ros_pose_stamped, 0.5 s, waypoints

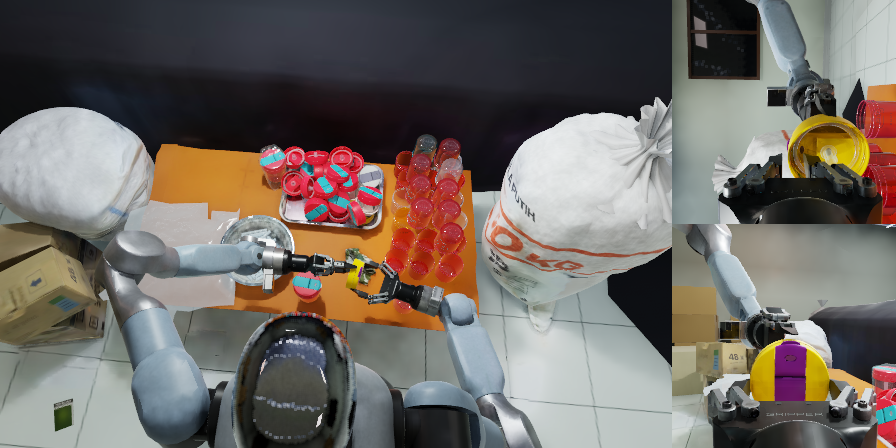R 376 -85 205, 31 95 0, 95 -31 1, 82. L 382 -76 245, -5 -100 -1, -2 1 -100, 24. Camera 2 -43 1387, 41 2 -91, 5 -100 0
right_pose: {position: {x: 0.3762, y: -0.0851, z: 0.2052}, orientation: {x: -0.571, y: -0.418, z: -0.572, w: 0.414}}
right_gripper: {position: 0.0816}
left_pose: {position: {x: 0.3821, y: -0.0762, z: 0.2447}, orientation: {x: -0.009, y: -0.709, z: 0.705, w: 0.024}}
left_gripper: {position: 0.0236}

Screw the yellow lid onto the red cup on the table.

right_pose: {position: {x: 0.3696, y: -0.1213, z: 0.2047}, orientation: {x: -0.580, y: -0.519, z: -0.513, w: 0.361}}
right_gripper: {position: 0.0413}
left_pose: {position: {x: 0.3897, y: -0.0502, z: 0.2447}, orientation: {x: -0.006, y: -0.709, z: 0.704, w: 0.025}}
left_gripper: {position: 0.0278}
